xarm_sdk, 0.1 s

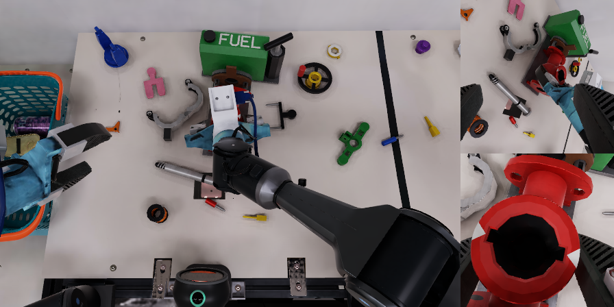R 372 -2 48, 61 6 -79, 14 -99 3, 72. L 256 216 206, 60 -48 -64, 34 -58 74, 92. Camera 106 -15 709, 28 1 -96, 0 -100 -1
right.set_servo_cartesian([372.1, -2.4, 48.1, 178.0, -37.6, 9.1])
right.set_gripper_position(649)
left.set_servo_cartesian([256.4, 215.6, 206.3, 130.8, -10.6, 42.5])
left.set_gripper_position(836)

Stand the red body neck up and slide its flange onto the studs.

right.set_servo_cartesian([387.6, -2.6, 45.1, 178.0, -37.3, 9.4])
right.set_gripper_position(274)
left.set_servo_cartesian([256.3, 215.5, 206.3, 130.7, -10.5, 42.4])
left.set_gripper_position(850)
